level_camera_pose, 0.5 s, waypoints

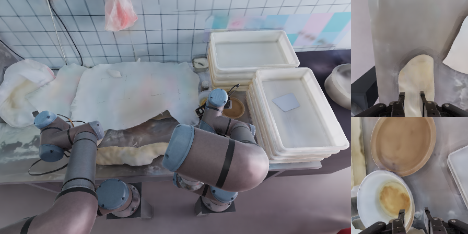R 177 942 596, 2 92 39, -5 39 -92, 31. L -423 933 343, 28 96 -7, -2 8 100, 25. Camera 1041, -1 86 50, 100 1 0
R544736399502592539495539408031 L394733336528596493498508600025

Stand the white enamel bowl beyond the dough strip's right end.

R545737400503592540495540409031
